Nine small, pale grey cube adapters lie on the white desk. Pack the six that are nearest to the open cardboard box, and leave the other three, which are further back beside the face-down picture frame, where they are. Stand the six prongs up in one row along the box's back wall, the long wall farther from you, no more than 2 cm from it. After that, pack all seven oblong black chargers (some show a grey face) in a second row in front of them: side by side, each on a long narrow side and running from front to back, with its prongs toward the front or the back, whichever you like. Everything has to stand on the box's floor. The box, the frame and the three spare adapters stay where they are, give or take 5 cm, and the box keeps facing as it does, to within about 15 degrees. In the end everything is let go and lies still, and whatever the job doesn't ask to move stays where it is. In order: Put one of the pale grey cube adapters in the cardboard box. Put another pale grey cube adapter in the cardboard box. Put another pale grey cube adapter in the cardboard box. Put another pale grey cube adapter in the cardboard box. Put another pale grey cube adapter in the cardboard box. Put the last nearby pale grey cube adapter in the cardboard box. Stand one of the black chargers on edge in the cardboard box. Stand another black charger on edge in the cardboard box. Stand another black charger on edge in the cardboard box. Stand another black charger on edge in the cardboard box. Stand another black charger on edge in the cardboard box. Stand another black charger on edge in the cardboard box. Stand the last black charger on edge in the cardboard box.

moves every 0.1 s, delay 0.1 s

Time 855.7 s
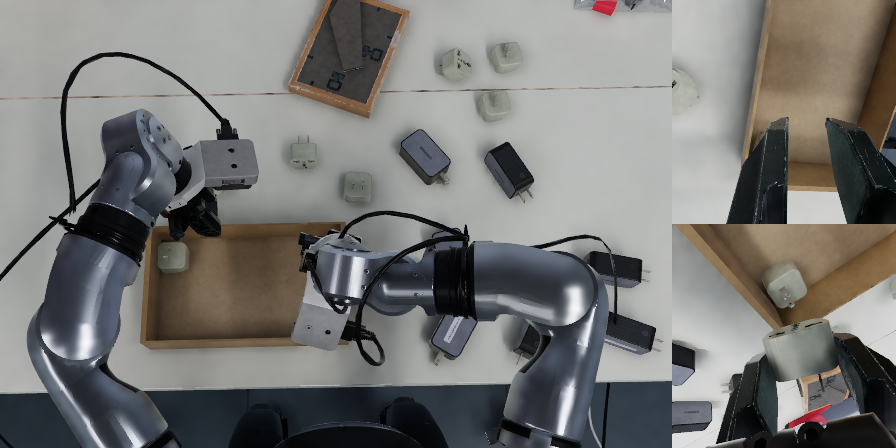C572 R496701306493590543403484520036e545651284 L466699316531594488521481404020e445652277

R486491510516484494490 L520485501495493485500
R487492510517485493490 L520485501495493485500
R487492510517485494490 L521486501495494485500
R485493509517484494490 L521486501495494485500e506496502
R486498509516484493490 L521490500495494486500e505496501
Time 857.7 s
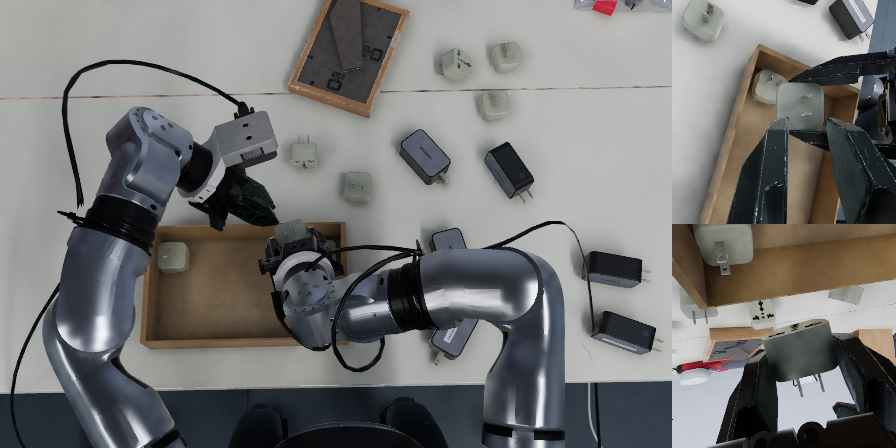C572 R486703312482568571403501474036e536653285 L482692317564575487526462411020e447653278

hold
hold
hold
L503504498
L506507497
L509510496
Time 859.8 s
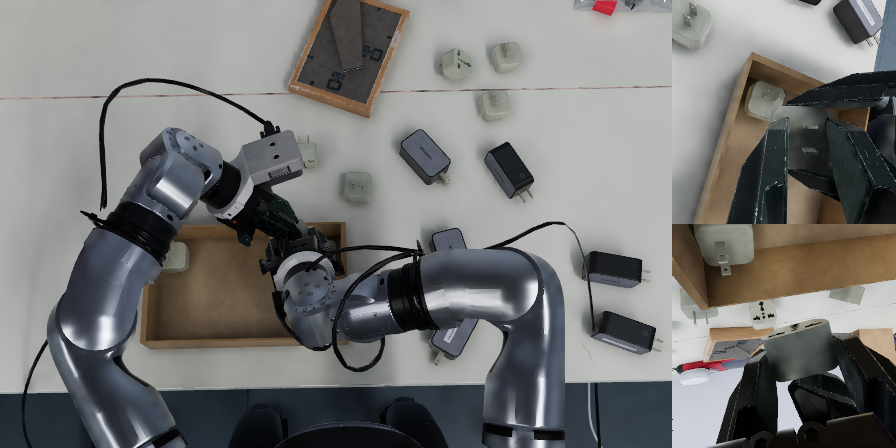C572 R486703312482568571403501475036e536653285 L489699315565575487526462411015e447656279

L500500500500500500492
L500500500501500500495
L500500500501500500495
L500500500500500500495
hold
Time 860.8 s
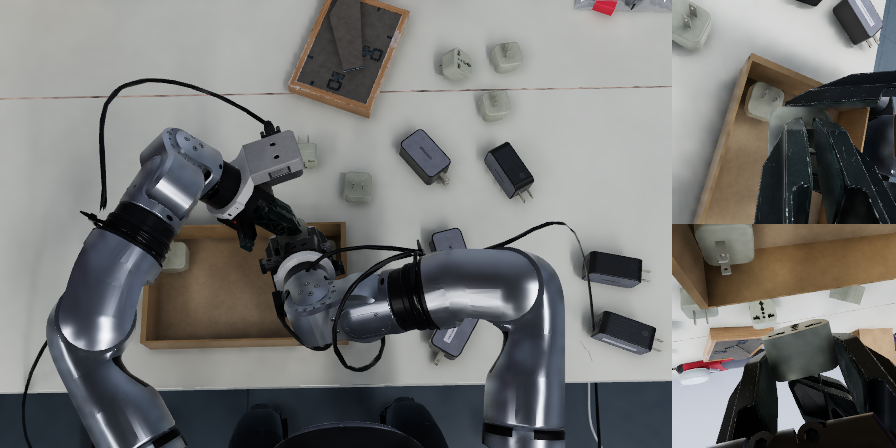C572 R486703312482568571403501475037e536653285 L489699315565575487526462411006e447656279

R500496496499500500508
R500492492 L500499500
R507485485 L497496501
R513481479 L494492502
R524489482 L483490503503501501495
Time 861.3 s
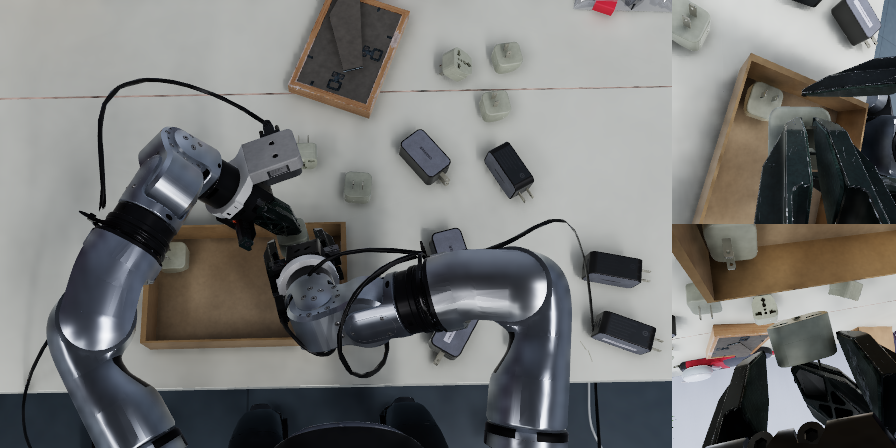C572 R488699309482568571403500475046e539651284 L489698315566574486526461411006e446656278

R533500487 L473490505506502502495
R540507492 L465501503511504503495
R536508491501497498500 L468511500514508503495
R535509491500496499500 L468518498516510504495
R536510491500496499500 L469520497517512504495
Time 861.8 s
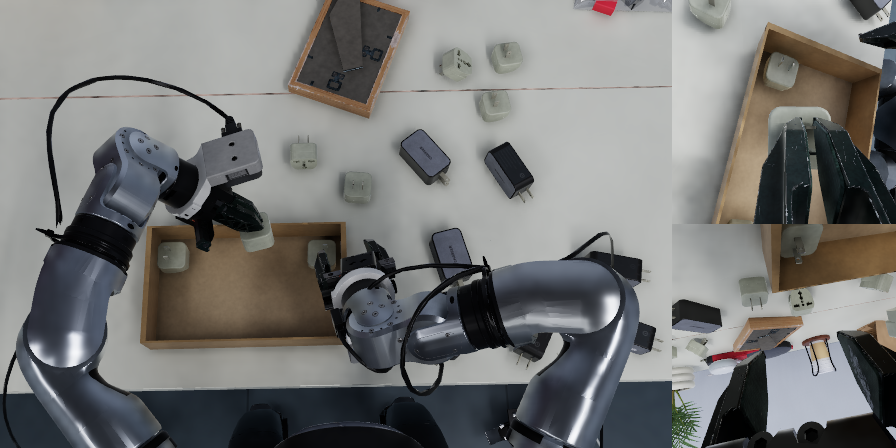C572 R503698306483568572403500477046e553650280 L477697315563577493522473406006e440655274

R536511490499497499500 L469519498518511504495
R532510490499497498500 L471518498517511503495
R521508491499497498500 L481512499512508502495
R514508493499497499500e515506487 L485512499510507502495
R510507493499497499500e512506489 L486512499508505502495
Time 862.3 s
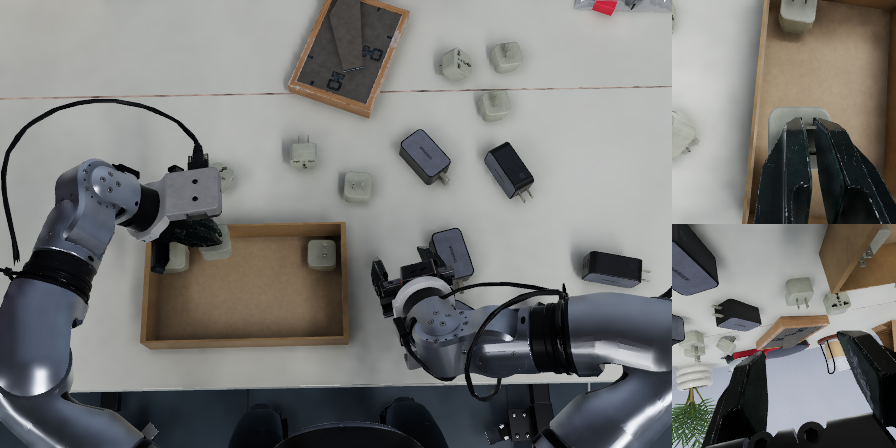C572 R517701304483567572403501477046e566650272 L465704314559581501510494401006e433658268

R511504495 L485513499508505502495
R506502496500497500500 L488511500507504501495
R503503496 L491510501505502501495
R501504496 L494509500503501501495
R500504496 L496509500
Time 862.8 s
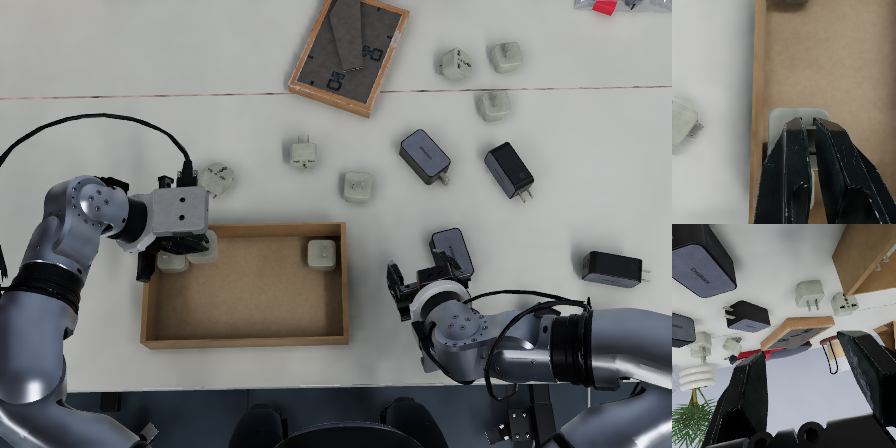C572 R521702304482567572403501476046e570651268 L461709313558582504504502400006e431660267

R500504496 L497509500
R500503496 L497510500
R500503496 L498509500501501500495
R500503497 L499506500
R500502498 L499503500
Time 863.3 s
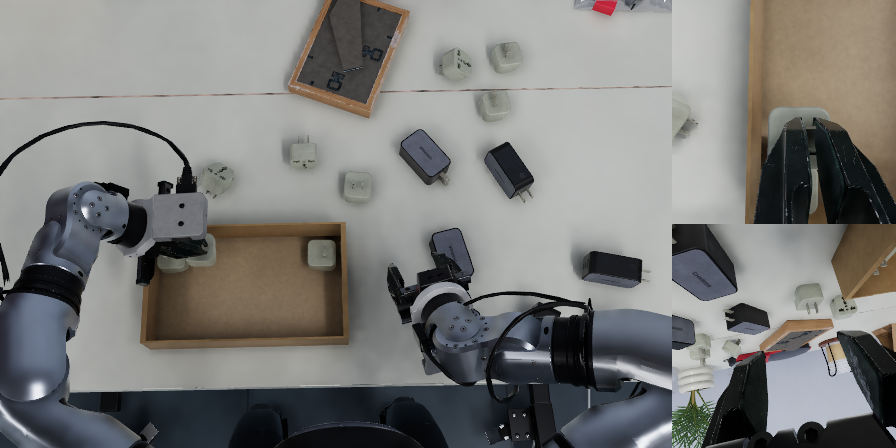C572 R521702303482568571403501475046e570651268 L460713313558582505503503400006e431662267

hold
hold
L499502500
hold
hold
hold
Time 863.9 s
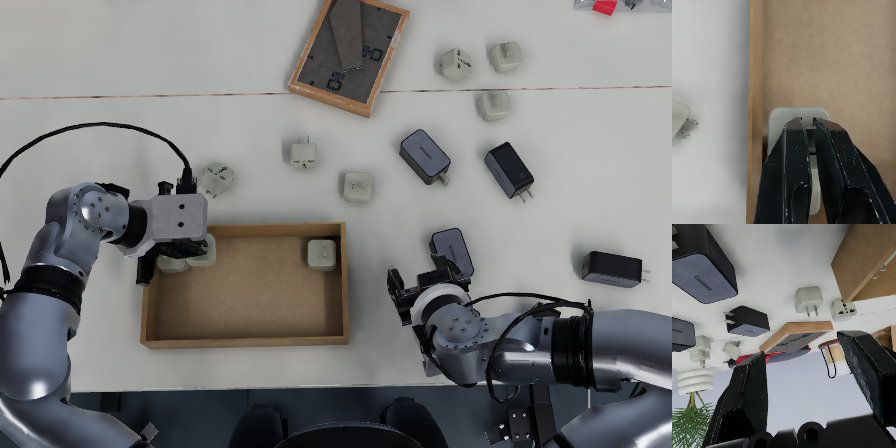C572 R521703303482568571403501474046e570651268 L460713313558582505503504400006e431662267

hold
L500503500
L500506500
L500510500
L500511500
L500510500499500500495
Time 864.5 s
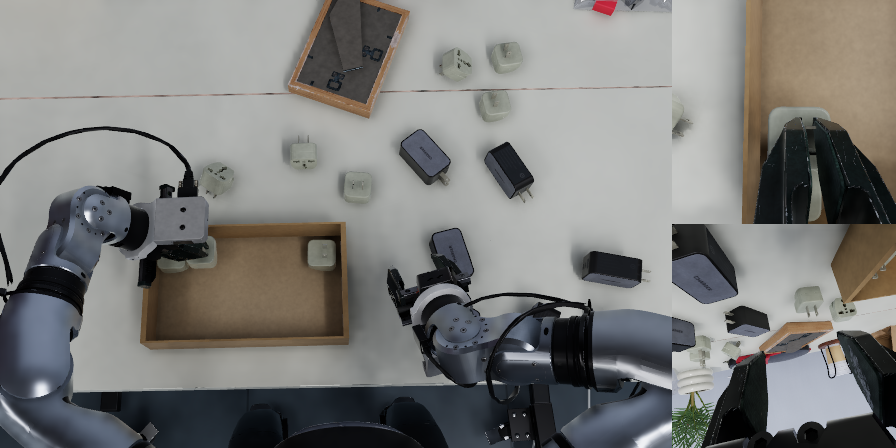C572 R521703303482568571403501474046e570651268 L460716313558582505503504400006e432664267

L499508501
L498508501
L497508500
L497508500
L498505500
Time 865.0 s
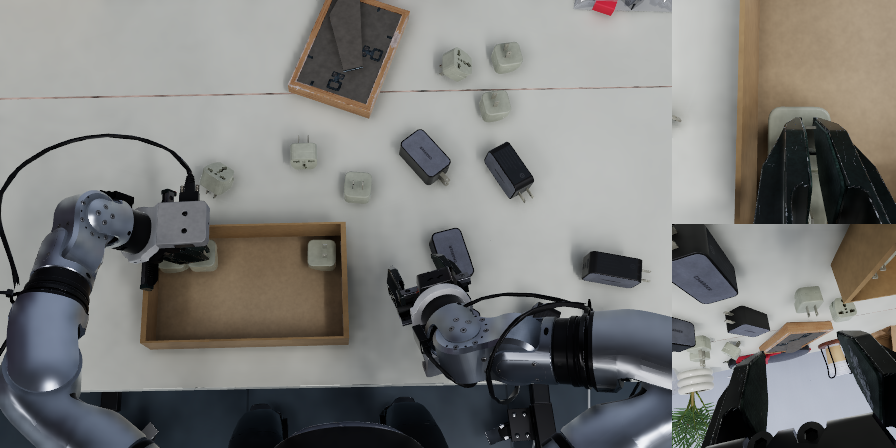C572 R521703303482568571403501474046e570651268 L459720313558582504503503400006e433666268

L499502500
hold
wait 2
L500499500500500500517
L500498500500500500517
L500492500500500500513
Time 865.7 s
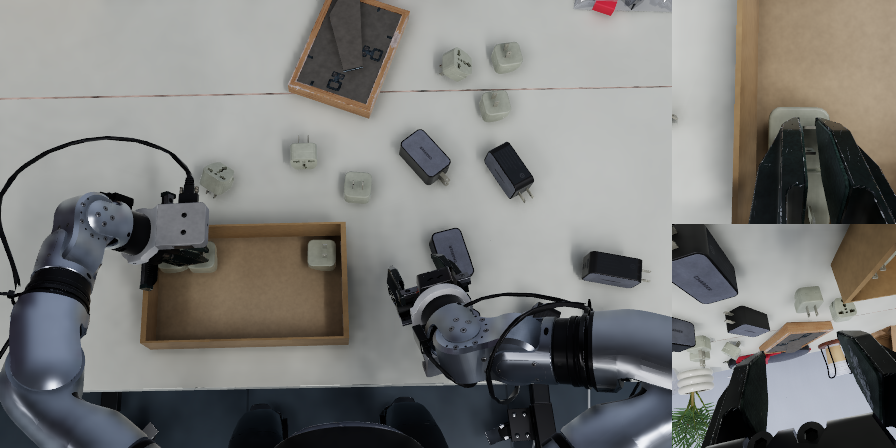C572 R521703303482568571403501474046e570651268 L459721313558582504503503400014e433666268

L499486500
L503475501500496500500
R501500500499501500500 L509469502500492499500
R502500500498503501500 L518474505500485498500
R502500500498504502500 L525485507500481497500
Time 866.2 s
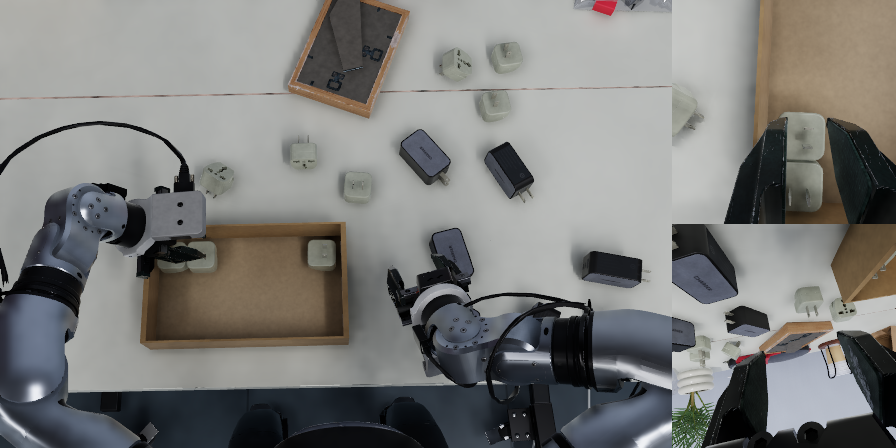C572 R521703303482568571403501475046e570651268 L460712314557582509509505401022e431661266

R503499501498505503500 L529493508500478496500
R504498502497506504500 L529496509501477496500
R505498501496507504500 L529496510502476496500
R505498501496508505500 L529496510502477497500
R505497502496509506500 L529496510502477497500
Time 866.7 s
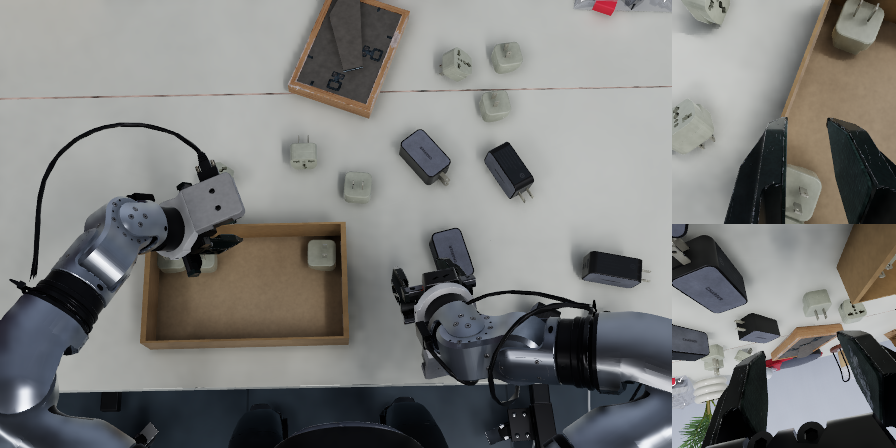C572 R523703302484571568402496482046e571651267 L470709319554579529541506409022e431658265

R506497502495510506500 L530496509502478497500
R506498502494510506500 L529495509502477496500
R506498502495510506500 L529495510502478496500
R506498502495510506500 L529495509502478496500e513515514
R506497502495510506500 L528495509502477496500e515518515
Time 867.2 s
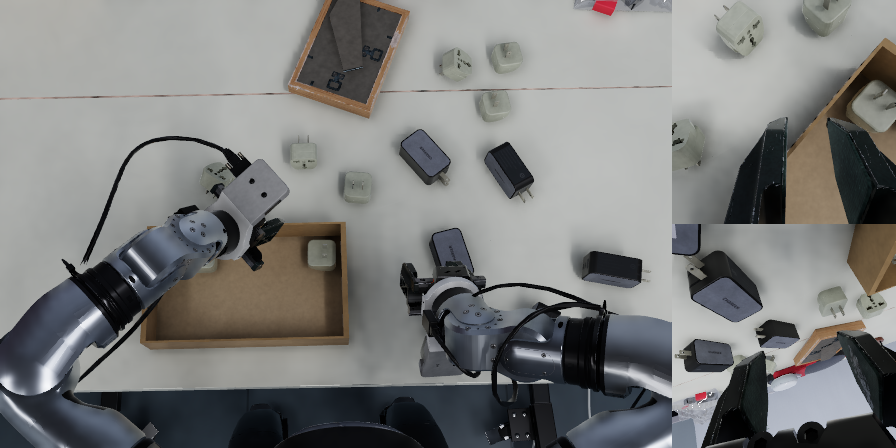C572 R525703302488576564401489494046e572650265 L480709323544576548567508426022e434659269

R506497502495510506500 L528493510503477496500
R506497502495510507500 L528490511503477496500
R506497502495510507500 L527492511503477496500
R506497503495510506500 L525493512503476496500
R505497503495510506500 L525493512503476495500
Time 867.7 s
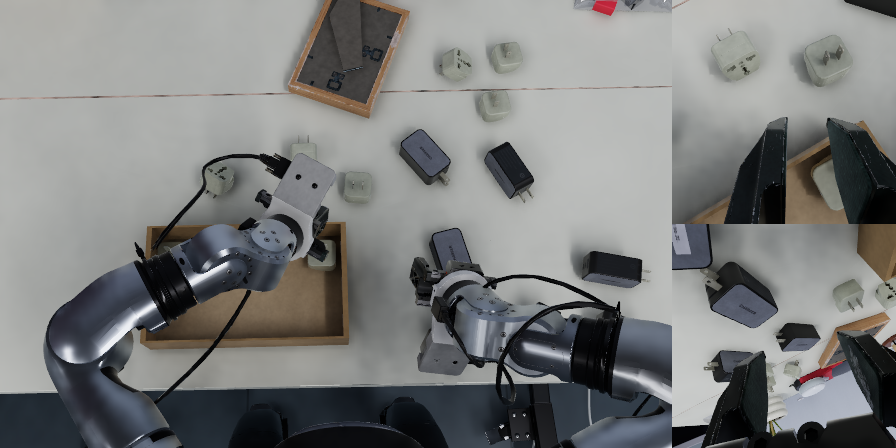C572 R528702302491581559403481511046e573649263 L493709327526573563589507455022e444667277

R505497503496510506500e503503496 L524490514504476495500
R505497502497508505500e504503495 L520493515504478496500
R504496502498506504500 L516499512503481497500
R503496503499504503500 L511503509503484498500e527519499
R502498502499503502500 L507502507503489499500e520519496
